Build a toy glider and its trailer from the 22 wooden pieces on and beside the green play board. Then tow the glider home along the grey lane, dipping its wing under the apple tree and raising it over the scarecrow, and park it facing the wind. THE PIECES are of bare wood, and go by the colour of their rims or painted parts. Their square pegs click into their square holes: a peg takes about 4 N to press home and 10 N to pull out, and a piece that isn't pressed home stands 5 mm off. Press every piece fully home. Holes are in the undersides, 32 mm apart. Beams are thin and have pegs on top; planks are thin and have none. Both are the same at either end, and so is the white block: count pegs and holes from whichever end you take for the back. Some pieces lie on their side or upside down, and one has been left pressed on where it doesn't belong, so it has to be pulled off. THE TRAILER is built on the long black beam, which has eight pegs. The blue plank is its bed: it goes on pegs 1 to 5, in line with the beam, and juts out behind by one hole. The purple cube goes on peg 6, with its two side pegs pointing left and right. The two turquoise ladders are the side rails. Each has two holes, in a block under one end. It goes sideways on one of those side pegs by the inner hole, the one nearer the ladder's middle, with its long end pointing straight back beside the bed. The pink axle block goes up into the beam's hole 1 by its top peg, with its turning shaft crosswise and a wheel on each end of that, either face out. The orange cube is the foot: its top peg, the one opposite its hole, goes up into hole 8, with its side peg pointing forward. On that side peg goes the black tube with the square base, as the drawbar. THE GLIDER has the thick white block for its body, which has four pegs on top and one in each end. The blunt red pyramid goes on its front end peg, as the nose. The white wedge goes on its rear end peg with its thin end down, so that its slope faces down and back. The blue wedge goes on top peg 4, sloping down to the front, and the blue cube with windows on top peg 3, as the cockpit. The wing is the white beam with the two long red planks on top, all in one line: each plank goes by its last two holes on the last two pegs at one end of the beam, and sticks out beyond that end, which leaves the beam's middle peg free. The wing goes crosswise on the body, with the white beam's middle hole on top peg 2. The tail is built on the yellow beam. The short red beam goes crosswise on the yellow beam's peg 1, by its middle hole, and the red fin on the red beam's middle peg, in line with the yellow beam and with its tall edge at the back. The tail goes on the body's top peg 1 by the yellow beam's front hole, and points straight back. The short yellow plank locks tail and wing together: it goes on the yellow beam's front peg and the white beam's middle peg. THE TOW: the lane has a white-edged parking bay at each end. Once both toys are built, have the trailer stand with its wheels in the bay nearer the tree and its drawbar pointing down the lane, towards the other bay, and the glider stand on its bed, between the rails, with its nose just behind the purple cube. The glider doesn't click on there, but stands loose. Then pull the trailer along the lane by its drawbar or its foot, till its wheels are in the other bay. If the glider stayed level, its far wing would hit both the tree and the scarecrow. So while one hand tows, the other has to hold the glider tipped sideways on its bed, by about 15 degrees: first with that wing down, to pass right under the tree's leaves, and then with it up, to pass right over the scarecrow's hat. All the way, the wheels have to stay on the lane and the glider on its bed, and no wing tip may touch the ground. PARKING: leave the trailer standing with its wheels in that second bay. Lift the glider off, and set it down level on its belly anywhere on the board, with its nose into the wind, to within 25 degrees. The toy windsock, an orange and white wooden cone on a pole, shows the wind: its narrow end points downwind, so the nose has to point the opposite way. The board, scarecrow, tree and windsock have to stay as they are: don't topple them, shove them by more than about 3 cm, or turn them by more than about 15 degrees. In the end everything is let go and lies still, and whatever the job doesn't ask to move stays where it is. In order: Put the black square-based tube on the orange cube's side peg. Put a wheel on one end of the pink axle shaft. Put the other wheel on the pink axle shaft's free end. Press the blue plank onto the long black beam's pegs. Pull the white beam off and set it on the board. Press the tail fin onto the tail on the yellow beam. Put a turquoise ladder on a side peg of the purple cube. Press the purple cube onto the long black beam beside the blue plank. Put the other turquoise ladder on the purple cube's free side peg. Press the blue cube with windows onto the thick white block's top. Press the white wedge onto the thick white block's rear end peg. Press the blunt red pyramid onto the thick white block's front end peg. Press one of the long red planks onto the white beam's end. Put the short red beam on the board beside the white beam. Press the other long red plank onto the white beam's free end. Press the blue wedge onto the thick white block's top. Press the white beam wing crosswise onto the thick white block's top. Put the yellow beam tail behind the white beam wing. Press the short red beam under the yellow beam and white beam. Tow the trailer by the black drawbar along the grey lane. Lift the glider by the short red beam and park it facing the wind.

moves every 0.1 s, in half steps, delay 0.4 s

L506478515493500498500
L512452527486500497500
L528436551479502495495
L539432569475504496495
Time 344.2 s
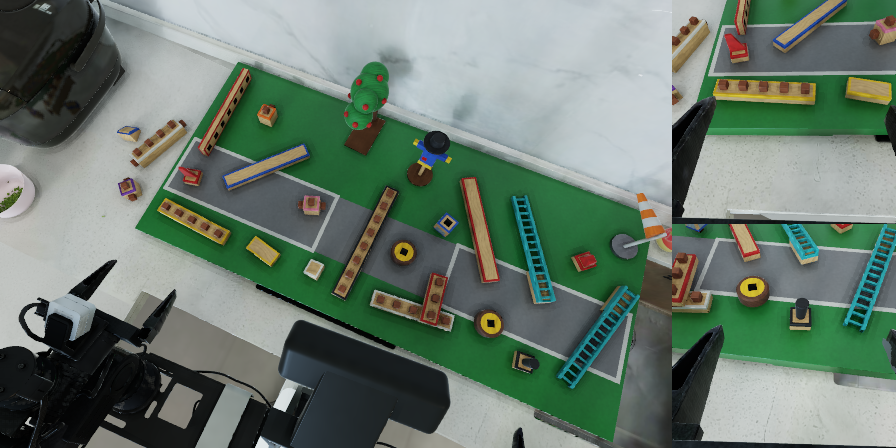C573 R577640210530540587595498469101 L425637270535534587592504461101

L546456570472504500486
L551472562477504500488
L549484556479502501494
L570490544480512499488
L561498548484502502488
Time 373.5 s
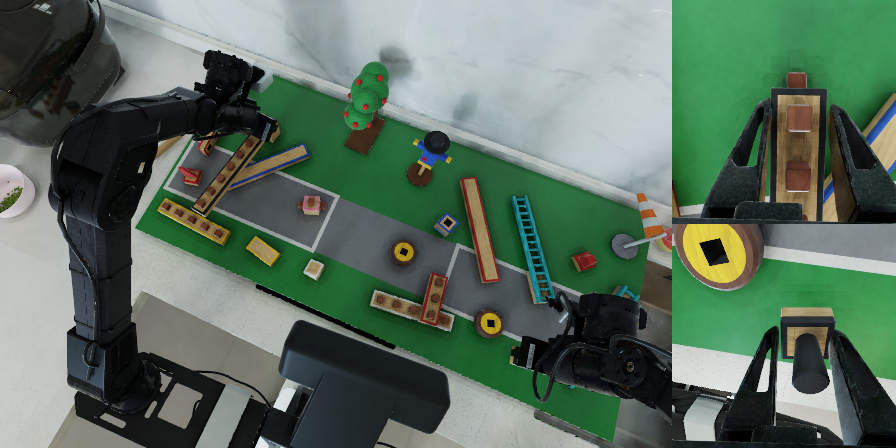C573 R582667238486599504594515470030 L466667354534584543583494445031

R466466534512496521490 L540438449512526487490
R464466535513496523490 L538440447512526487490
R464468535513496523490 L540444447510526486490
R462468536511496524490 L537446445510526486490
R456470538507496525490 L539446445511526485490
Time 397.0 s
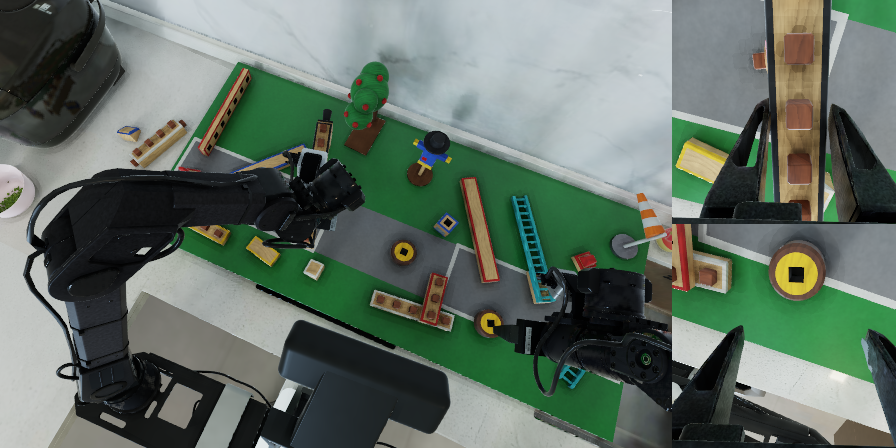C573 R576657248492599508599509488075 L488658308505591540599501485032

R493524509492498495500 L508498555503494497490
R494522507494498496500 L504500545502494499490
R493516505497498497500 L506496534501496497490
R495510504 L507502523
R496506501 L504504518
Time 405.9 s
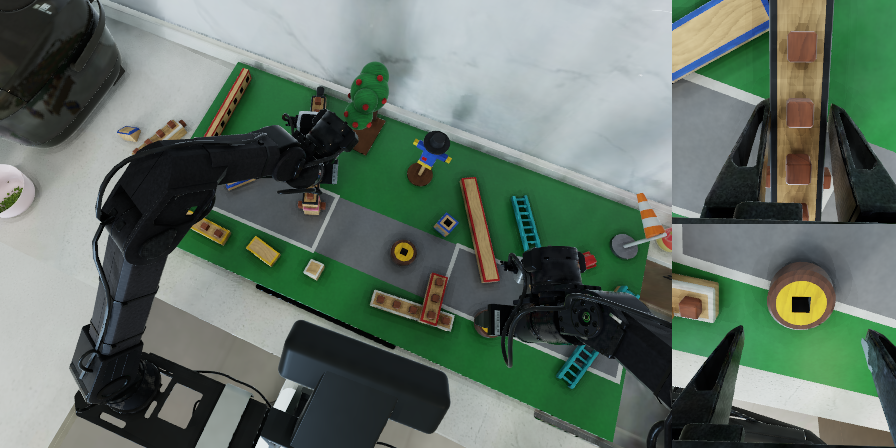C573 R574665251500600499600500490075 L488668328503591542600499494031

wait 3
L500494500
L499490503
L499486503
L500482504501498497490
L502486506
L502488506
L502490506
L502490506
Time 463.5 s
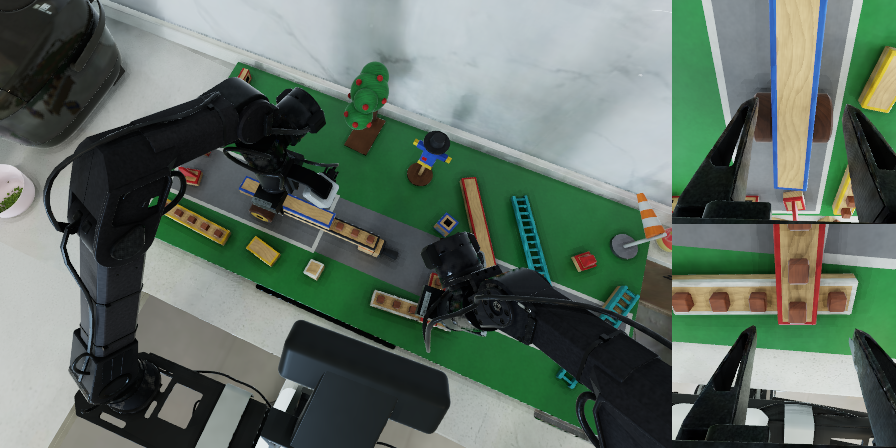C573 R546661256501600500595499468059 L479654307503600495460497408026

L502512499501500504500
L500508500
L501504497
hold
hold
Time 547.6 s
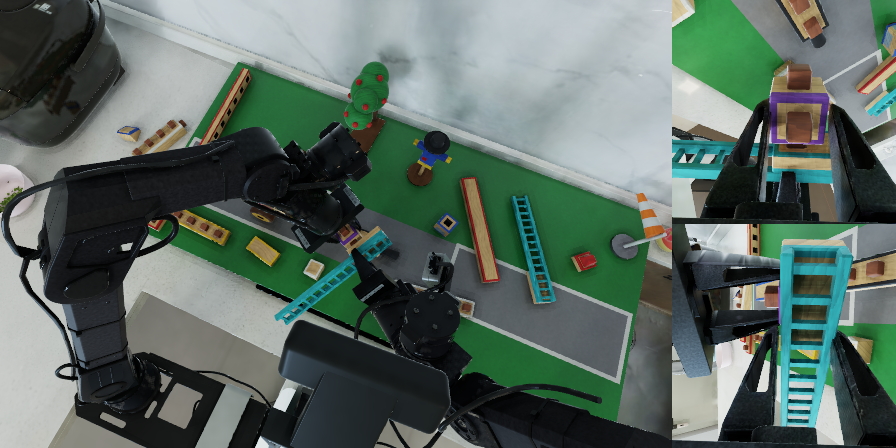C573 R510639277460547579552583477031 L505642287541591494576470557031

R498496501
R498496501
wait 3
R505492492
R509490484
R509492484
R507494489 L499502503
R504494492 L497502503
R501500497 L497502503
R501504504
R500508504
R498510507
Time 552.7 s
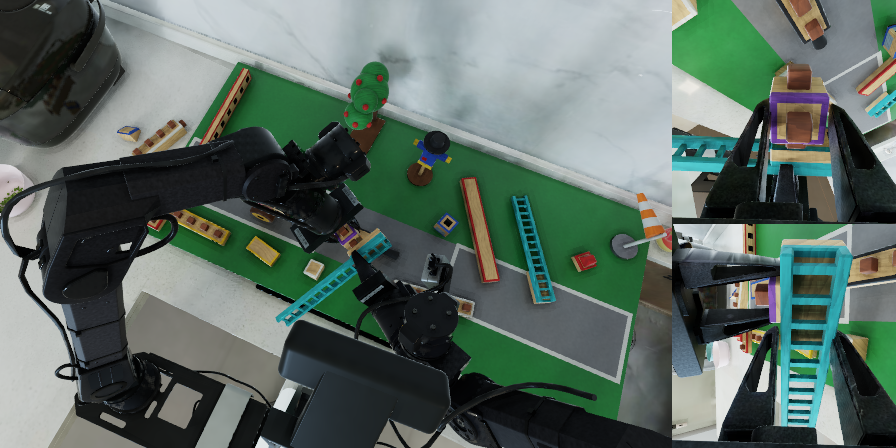C573 R510640276461547579552582477031 L505642287541591494576469557031

R497490503 L502500495
R497490503 L502500495
R497490503 L503500497
R497492503 L503498497
R499492503 L503498497
R499492503 L502500495
R499492503 L500500496
R499494503 L503498497
R499494503
R499494503 L500500496
R499494503 L500500496
R501496502
R501496502
R498496501 L500500496
R498496501 L500500496
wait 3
R505492492 L500500496
R510488481
R509492484
R504488494 L495502504
R501488497 L493504511
R502494499 L493504511
R501498504 L493502511
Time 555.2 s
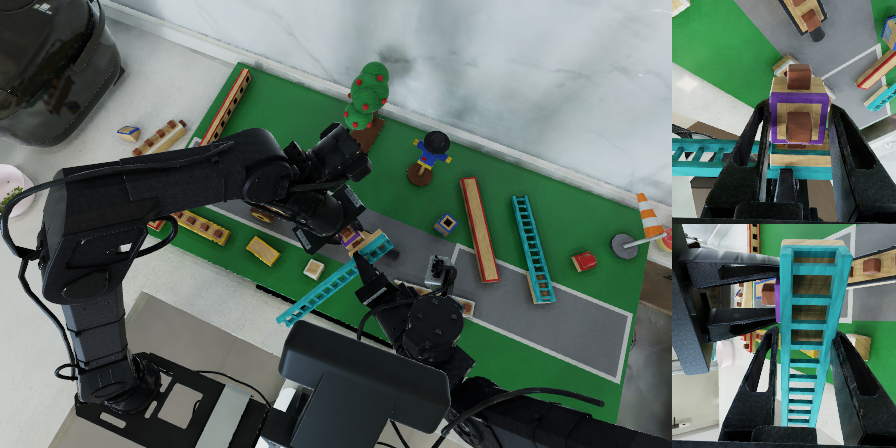C573 R510638275460545579551583478031 L506642285543590492577469556031

R501510502 L496502508
R499514503 L498502505
R499516503 L497500503
R498516501496498495490
R500518500496500495490
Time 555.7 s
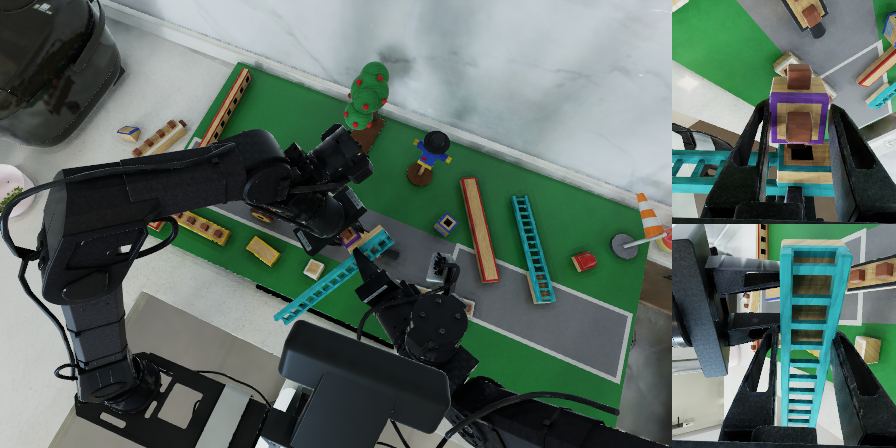C573 R510635277459544580550584479031 L506642286542590493577469556031

R500518500
R501516497
R503516497
R502514495 L503500497
R503514497 L503500497
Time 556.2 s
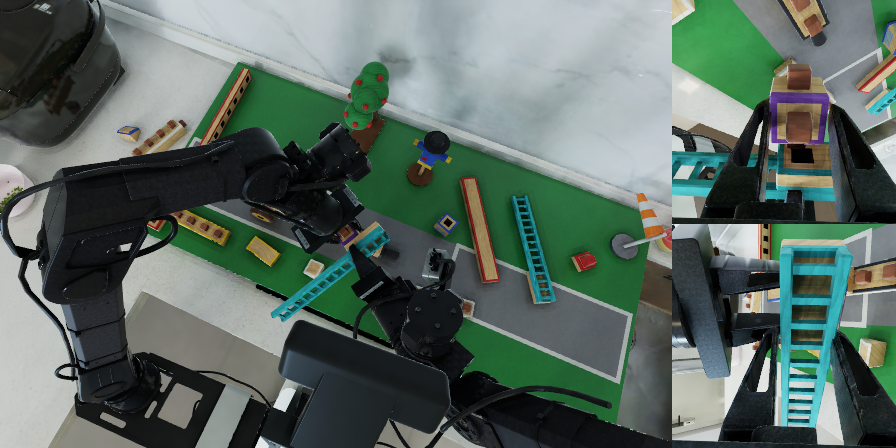C573 R508636278459544580550584479031 L505642287541591494576470557031

R503514497
R502514495
R502514495
R502510495
R501508497 L501498497
R501508497
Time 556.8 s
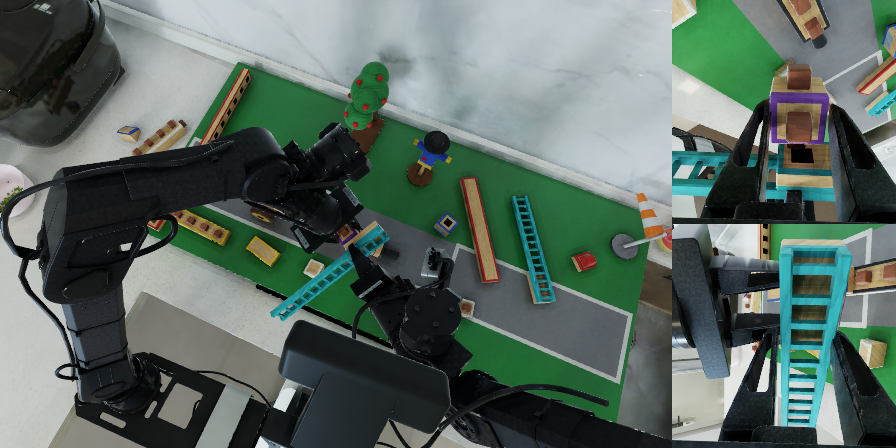C573 R509636278459545580551584479031 L505643287541591493576470557031

R501506497
R501506497
R501506497
R501506497
R500504500
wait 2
R499500498 L501500502
R499498496501500502490 L501502502
R502494493 L501502502
R503492490 L500502504
R506488487 L500502504
R506482487 L498502507
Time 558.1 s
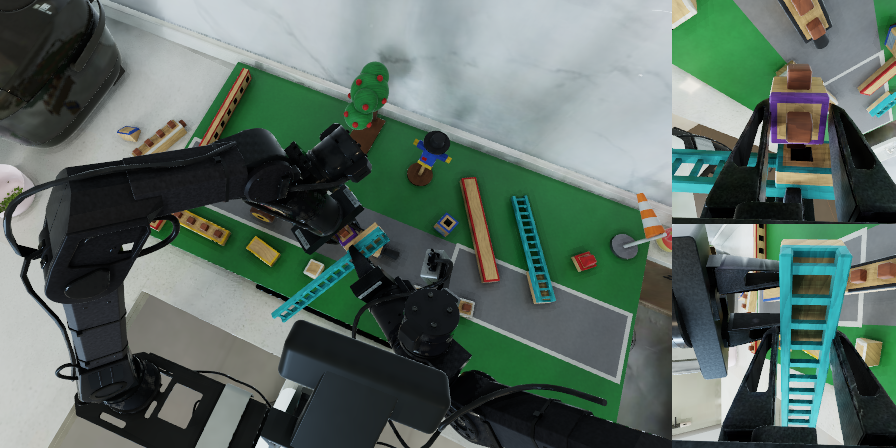C573 R509637277460546579551583478031 L505643287541591493577470557031

R505478490 L496504508
R507476491 L493506511
R505470490504500505490 L493508511
R505466492504500505490 L495506508
R502468495505500507490 L498506505
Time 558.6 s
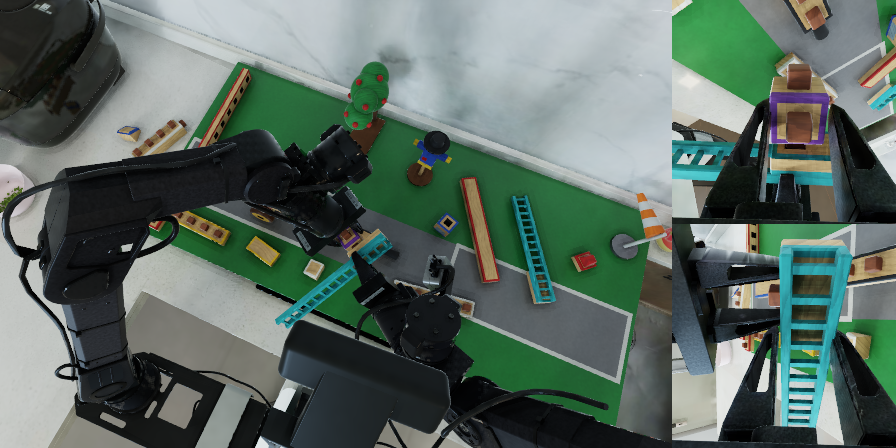C573 R510639275461548578553581476031 L506642286542590491577469557031

R500472500507500506490 L499504503
R498476501507500506490 L499502503
R499476503507500506490
R499476503507500506490
R499476503507500506490
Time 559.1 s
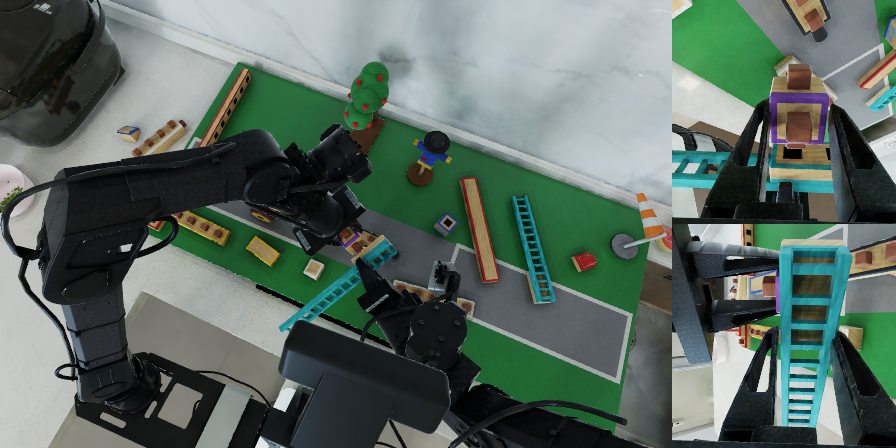C573 R511638273461549578554581476031 L506642286542590492577469557031

R499480503
R498488501
R498494501
hold
hold
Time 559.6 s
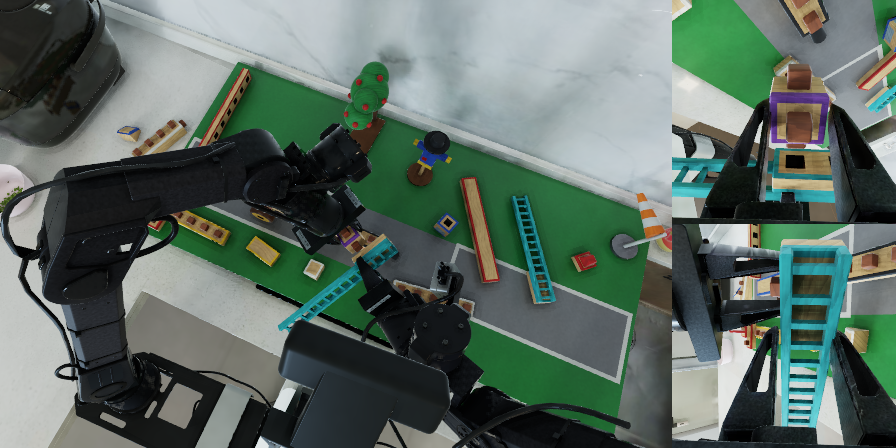C573 R512636273461547579552582477031 L506642286542590493576469557031

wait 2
R502506506496500500490
R502512510494500500490
R499512515
R498512518
R495516515
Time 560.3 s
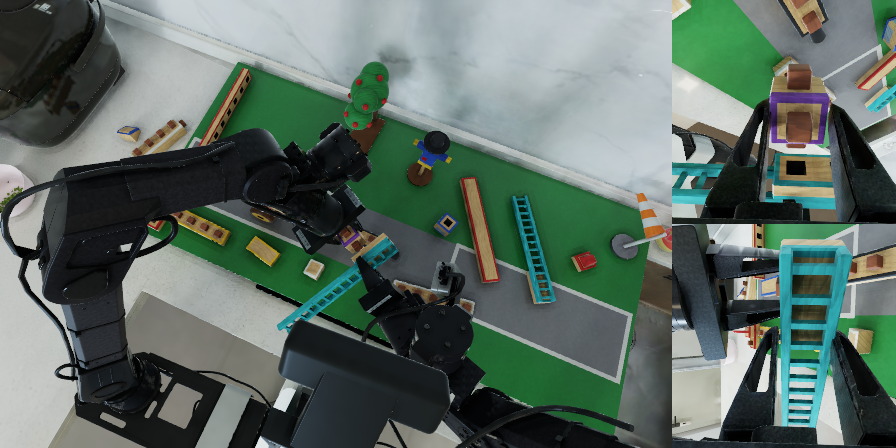C573 R511635273460547578552582477031 L506642286542590493576469557031

R498512511
R497508510
R497508510
R497510510
R496510508
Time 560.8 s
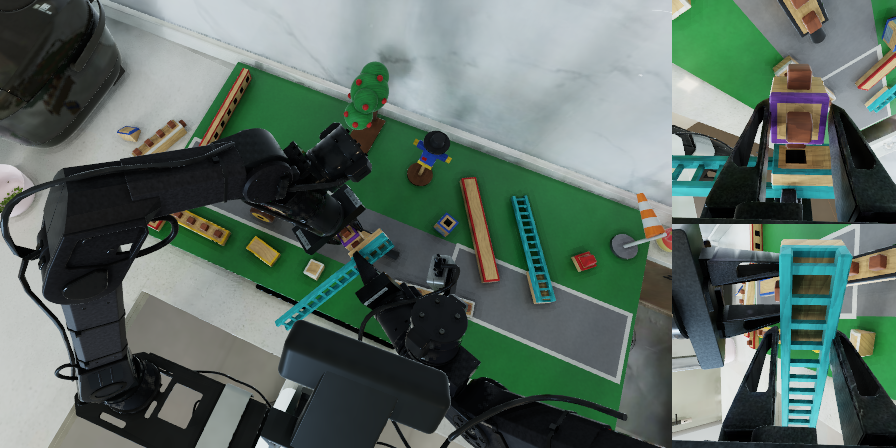C573 R510637275459548578551582477031 L506642286542590493576469557031

R498508507
R499508509
R498506507
R500506504
R501506504
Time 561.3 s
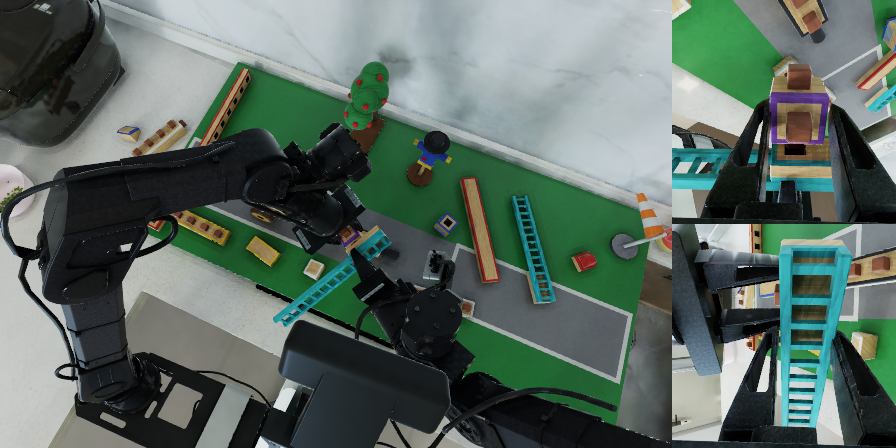C573 R509637276459548578551583476031 L506642287542590493576469557031

R501506504
R501506504
R501506502
R501506502
hold
hold
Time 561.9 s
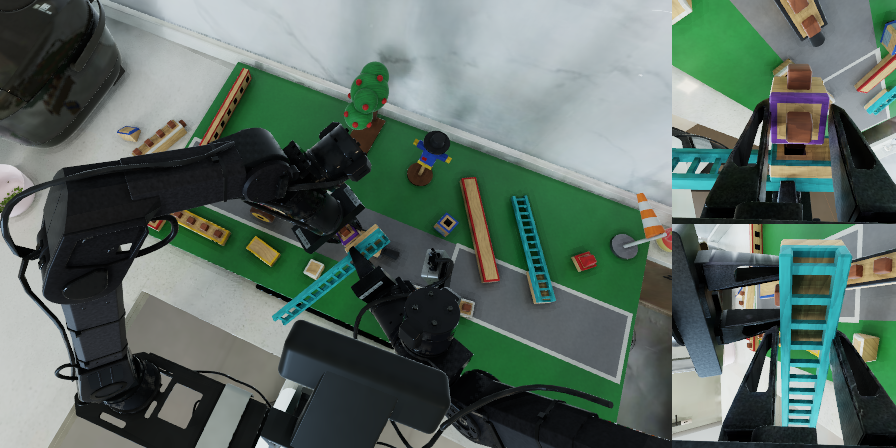C573 R509638277459548578551583477031 L505642287542591494576469557031

hold
hold
hold
R505494490
R510490481
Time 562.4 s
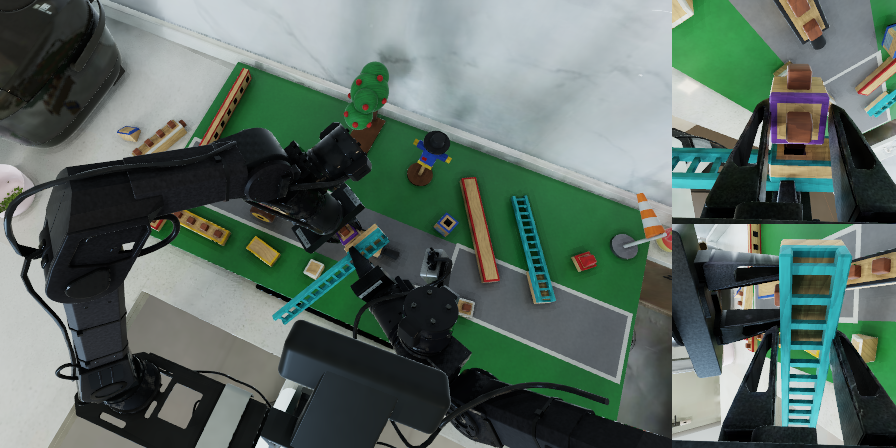C573 R509638277459548578551582476031 L505643287541591493576470557031

R509490484
R509494490
R510500492
R505500496
R501498502
R496498506
R495500508
R494500507
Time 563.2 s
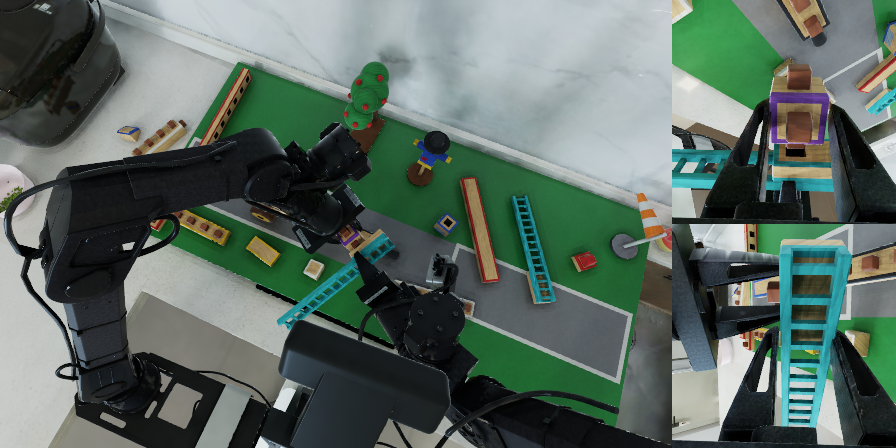C573 R511639275460549578552582475031 L506643287542591492576470557031

R494500507
R493500505
R495500504
R496500501
hold
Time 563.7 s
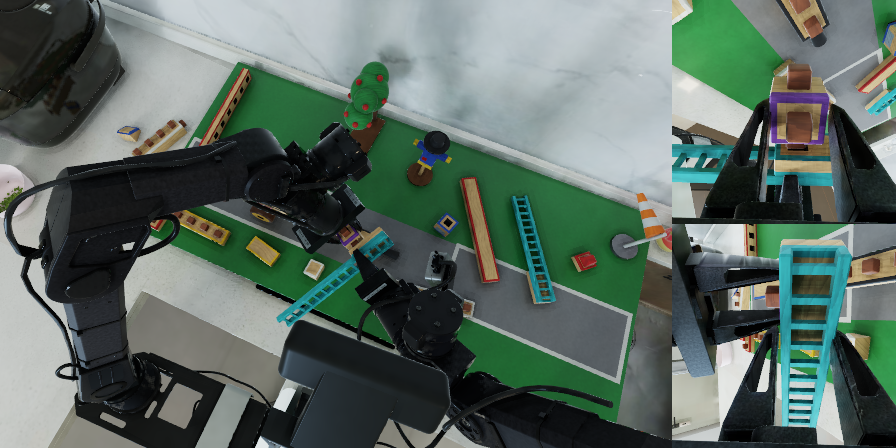C573 R510639277460548578551582475031 L506643287542591493576470557031

hold
hold
hold
R504494492
R509490484
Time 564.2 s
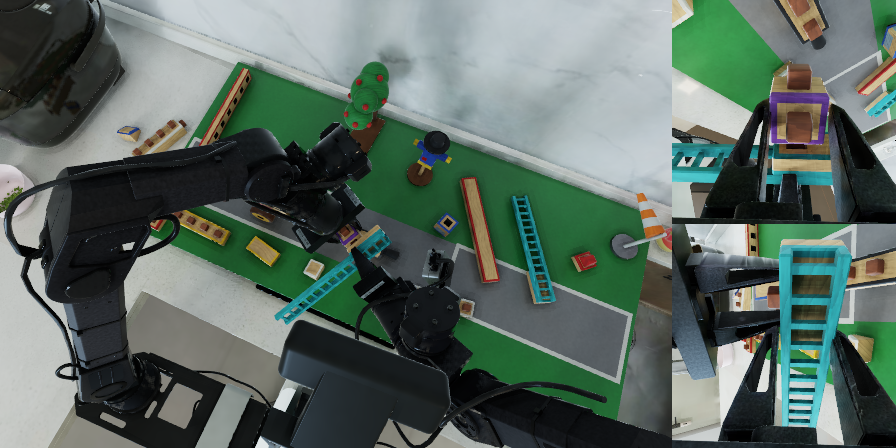C573 R510639277460548578551582476031 L506643287541591493576470557031

R506490483
R505492485
R500494489
R497494497
R497494503
R496498506
R495500508
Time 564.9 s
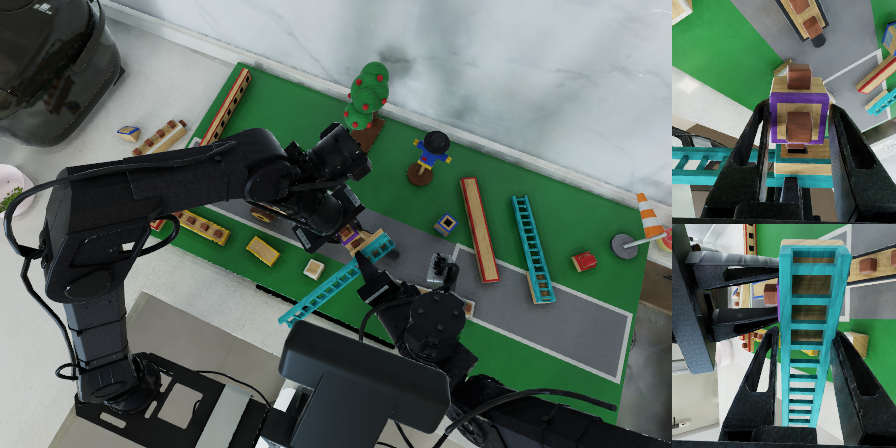C573 R511639275460549578552582475031 L506643287542591493576469557031

R493502505
R493502503
R493500505
R493500505
R495498504
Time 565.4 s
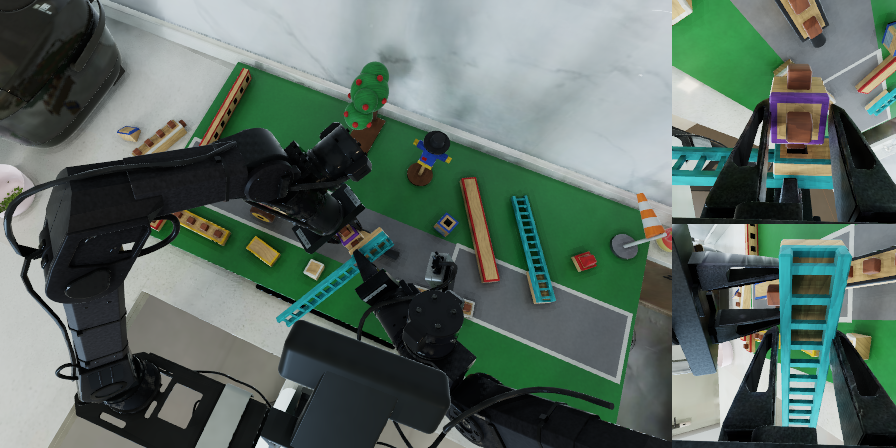C573 R510639276460548578552582475031 L506643287542591493576469557031

R496498501
hold
hold
hold
R497502503 L500498496
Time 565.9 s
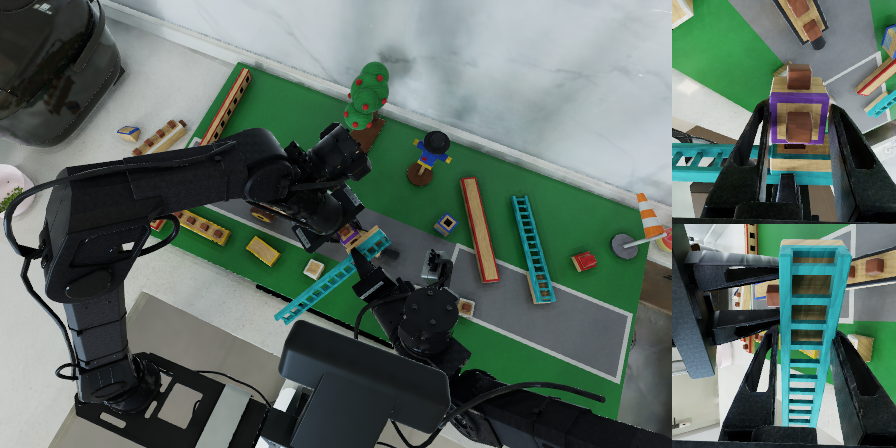C573 R509639277460548578551582476031 L505643287541591493576470557031

R496504506 L505494492499502498490
R496504506 L505494492
R498506505 L507492491499502496490
R496508508 L508490488496504495490
R496508508499498498490 L510490488495504493490
R498508507 L510490488497504493490
R498506505 L510490488498504494490
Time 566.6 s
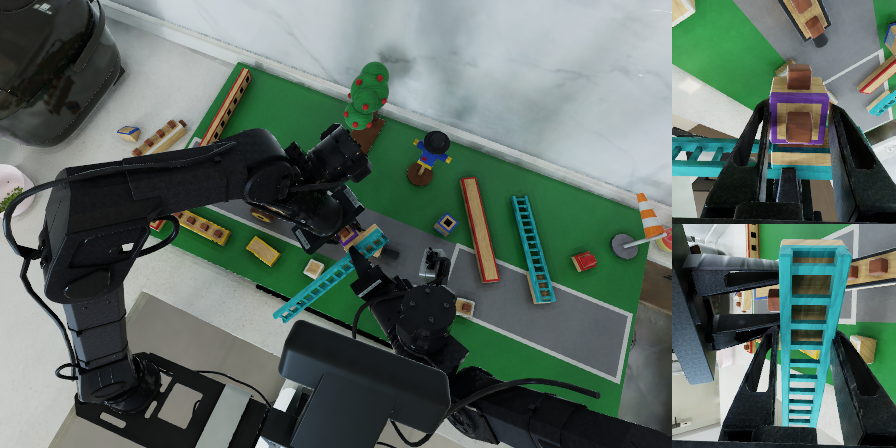C573 R509640278460548578551583476031 L505643287541591493577470557031

R497508503 L510490486496504495490
R496508501 L510492486496504495490
R498508501 L509492484496504495490
R498510501 L509492484496504495490
R498510501 L510492486496504495490
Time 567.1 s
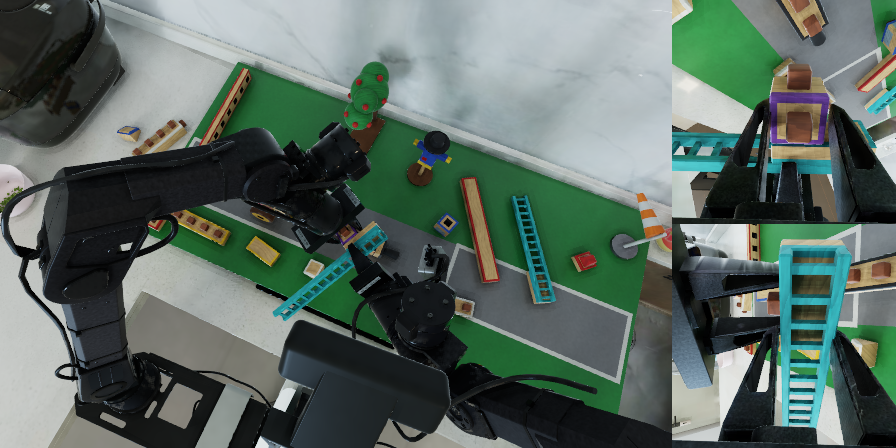C573 R508640279459547578551583477031 L505642287542591493576469557031

R498510501 L510492486496504495490
R498510501 L510492486496504495490
R498510501 L510492486497504497490
R498510501 L510492486497504497490
R498510501 L510492486496504495490
R498510501 L510492486498504494490
R498510501 L510492486498504494490
R498508501 L510492486496504495490
R498508501 L510492486497504497490
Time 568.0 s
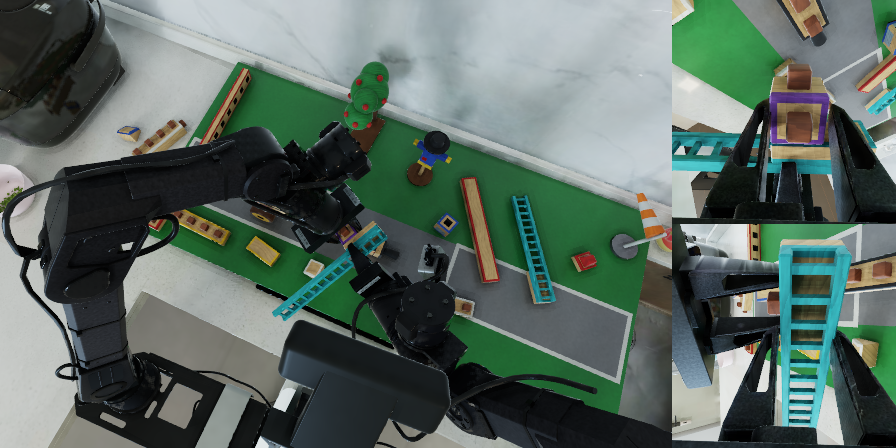C573 R508640279459547578551583477031 L505642287541591493576470557031

R498510501 L510492486497504497490
R498510501 L510492486496504495490
R498510501 L510492486498504494490
R499502498 L504500494499502498490
R499496496500498500490 L497506503501498502490
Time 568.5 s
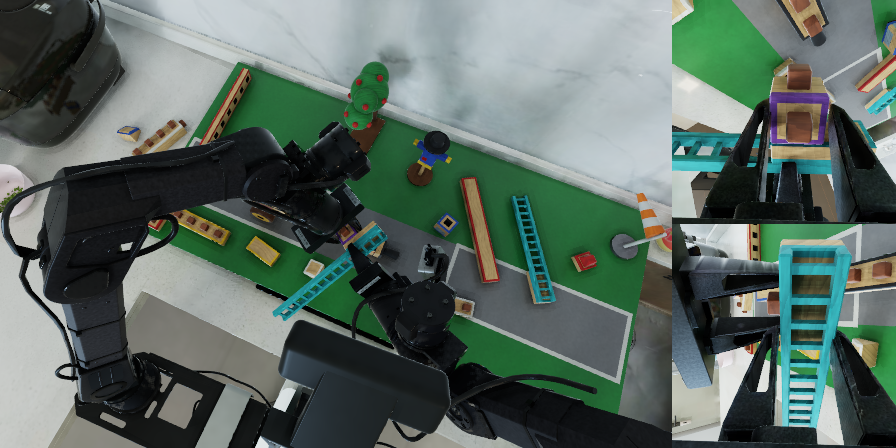C573 R508640279459548578551583477031 L505642287542591493576470557031

R499496496501498502520 L499504503
R499498498501498502520 L499504503
R497498499500500500516 L500504504
L493506511
L492508512
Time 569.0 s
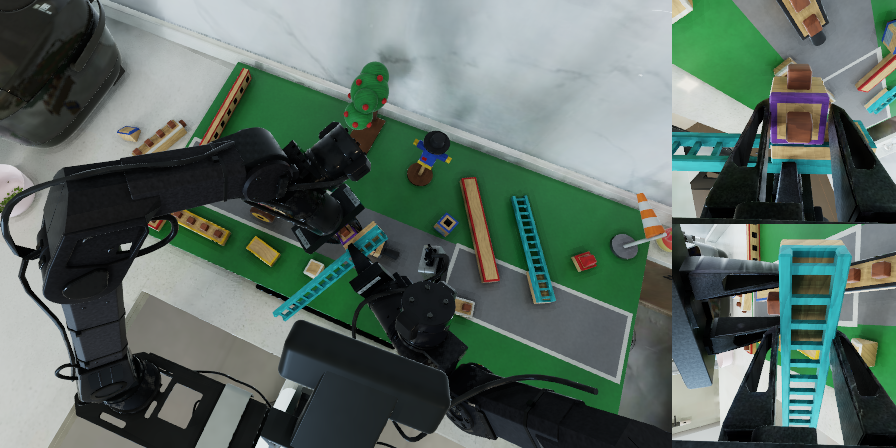C573 R508640279459548578551583477033 L506642287542590493576469557031

L492508512
L493506509
R516490481 L496504506
R531482463499498496500 L497502503
R555488464498494488500 L497502503
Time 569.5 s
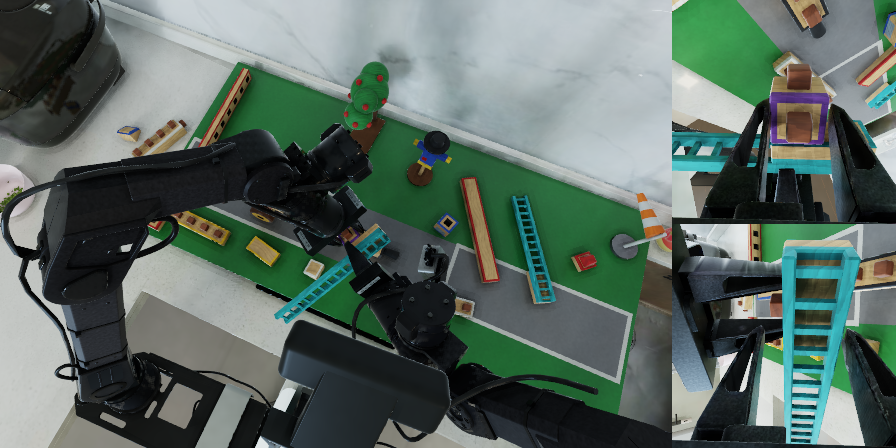C573 R508639279458547578551583477049 L506642286543590492576469557031

R568502477498492484500 L499502503
R573512483496494482500
R574516485495494481500 L499500498504506499490
R575516489497492480500 L500498494508512499490
R577518490497494480500 L498498490508516499490
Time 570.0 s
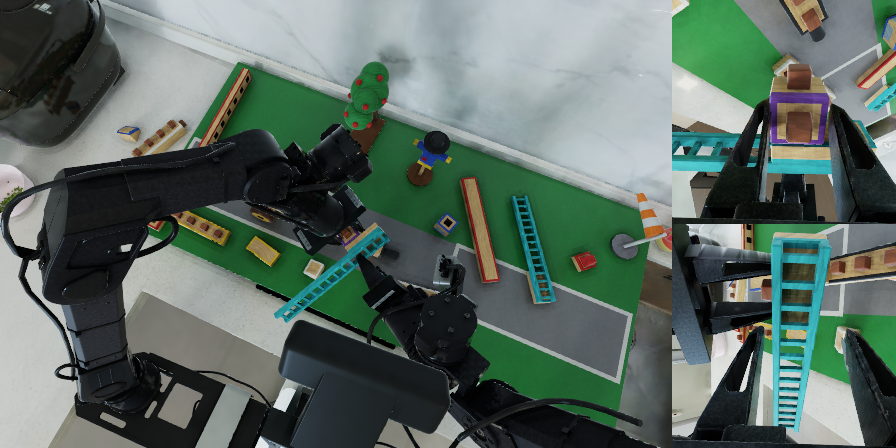C573 R516638273459551575558579478049 L506642286542590493576469557031

R577518490494494479500 L500494487510518498490
R576518491494492479500 L503494484515520499490
R576518493497494480500 L504494482515524499490
R578516496497494480500 L501496480515524499490
R579516494496494478500 L500496483515522499490
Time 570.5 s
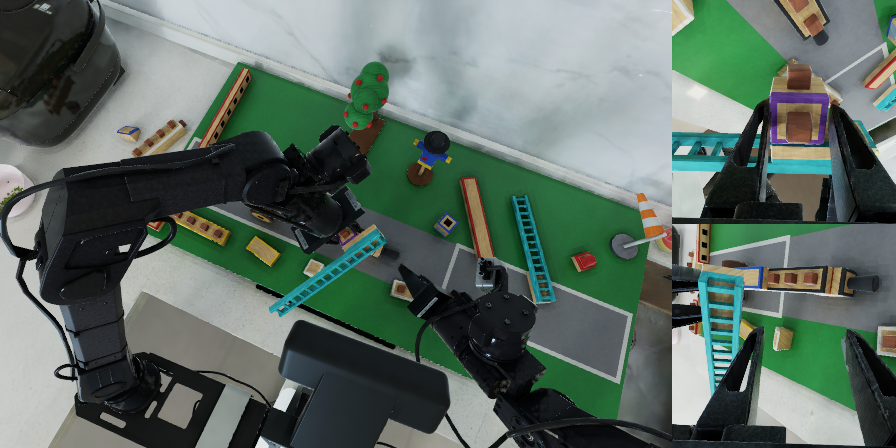C573 R534643270463562569573566481049 L505643286541591494581466548031

R577516495496494478500 L501496480515522499490
R575516495497494480506 L502496482515524499490
R578518496494494479506 L502496482515524499490
R578518496494494479500 L502496482515522499490
R576518497497492480500 L501496480512522498490
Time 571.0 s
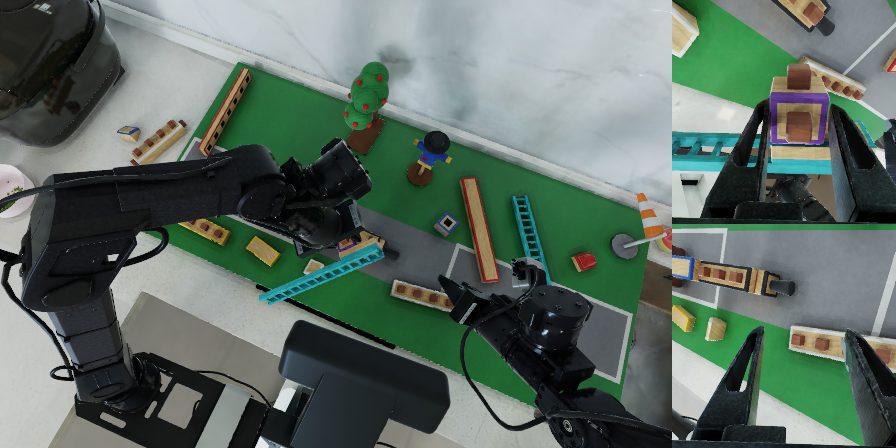C573 R552649268470571563586549485049 L505642283541591499588461527031

R575524495494492479500 L501496480513524500490
R575526495492494479500 L501496485515524499490
R573526496495494481500 L502496482515522499490
R575526495494494479500 L502496482515522499490
R574526493492494479500 L501496480515524499490
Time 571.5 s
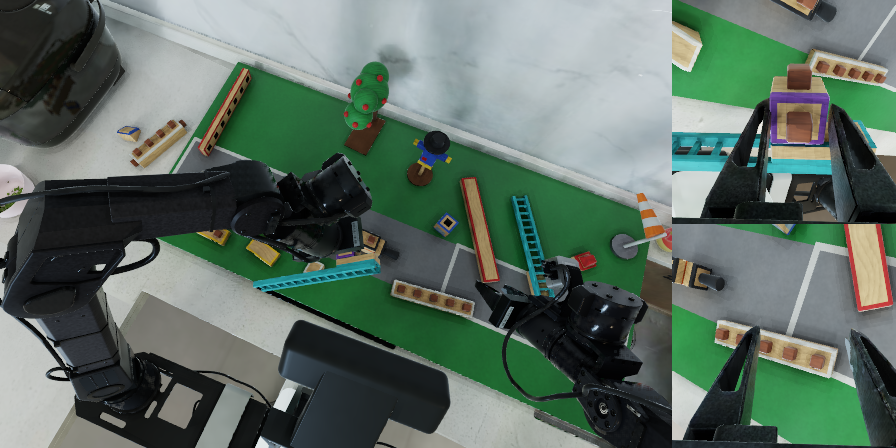C573 R570653266479578559595531492054 L505642280540591502591460504031

R572526499495494481500 L502496482515524499490
R570528499495494481500 L502496482515524499490
R561528498496494484500 L502496482512522498490
R539516500496498491500 L500496487507514497490
R529516502497498493500 L500496487508514499490
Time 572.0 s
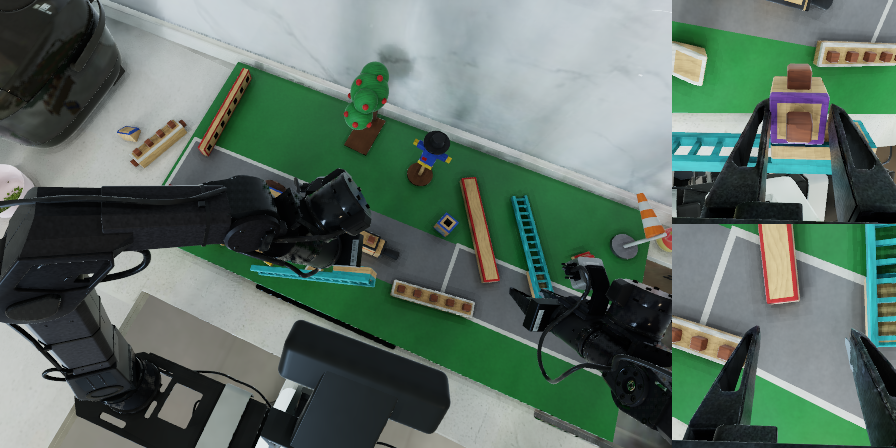C573 R590660265491584553599511500054 L505642277541591506589461478031

R528516507499496492500 L501496487513518500490
R531520503499498492500 L503496484512518498490
R525516504500500494500 L501496487508516499490
R514508503 L500496483513522500490
R507504502 L501496480517528500490
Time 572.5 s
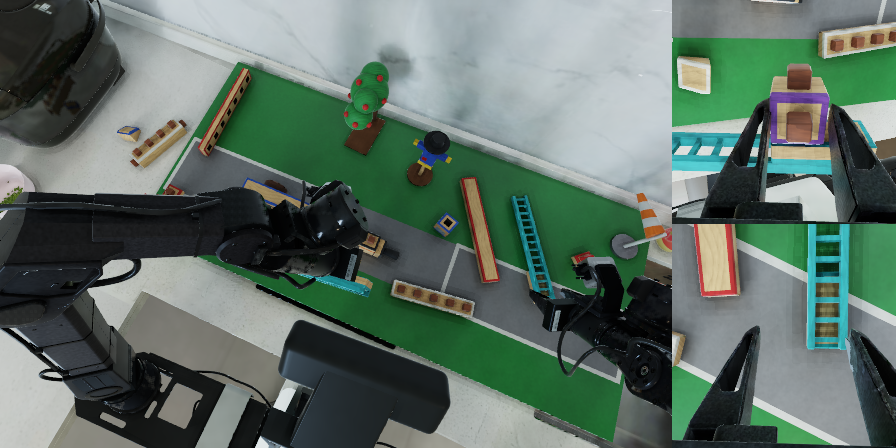C573 R598664265496586551600502504054 L505642275543590509585464462031

R504500500 L500496483512520498490
L501496485512518498490
L500496483516524498490
L502496482510520498490
L501498485508516499490
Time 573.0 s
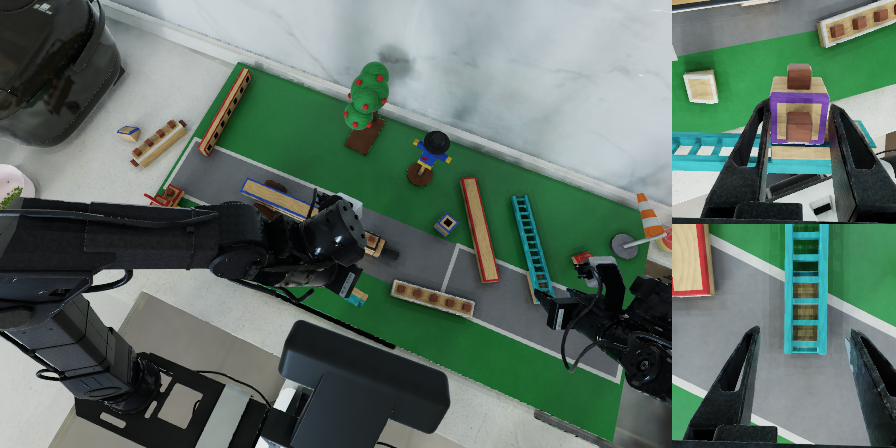C573 R600666266498586551600501504054 L505641272544589511577468445031

L501496487511518500490
L500496489506512500490
L502496493
L502498495
L502498495
